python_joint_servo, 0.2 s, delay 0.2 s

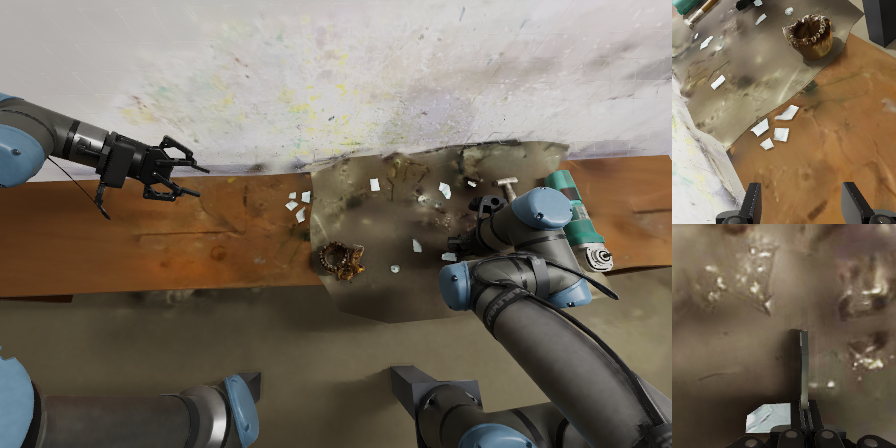R joints -84 -94 -136 -41 91 18, 389 -390 23, 0 -1 -100, -21 -98 1, 5. L joints -62 -106 -99 -94 52 168, 546 259 181, -6 -73 -68, -78 46 -43, 55. Camera 240 -38 736, 33 -2 -95, -4 -100 1
right.servo_j([-1.464, -1.640, -2.370, -0.723, 1.588, 0.317])
right.gripper.move(0.005)
left.servo_j([-1.074, -1.852, -1.720, -1.638, 0.905, 2.939])
left.gripper.move(0.055)

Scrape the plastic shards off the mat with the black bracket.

right.servo_j([-1.405, -1.645, -2.367, -0.719, 1.594, 0.426])
right.gripper.move(0.000)
left.gripper.move(0.056)
